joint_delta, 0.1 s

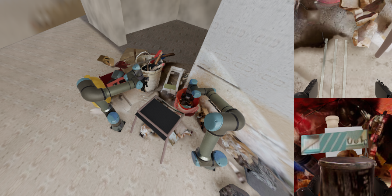R joints 110 -67 86 -106 -93 28, 537 -183 149, -5 -6 -100, 11 99 -7, 81. L joints 59 -96 109 -114 -107 -125, 440 314 267, -1 -35 -94, -100 -5 3, 87. Camera -297 17 1163, 56 22 -80, 36 -93 0

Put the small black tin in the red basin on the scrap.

R500504502497500500468 L500500500500500500501
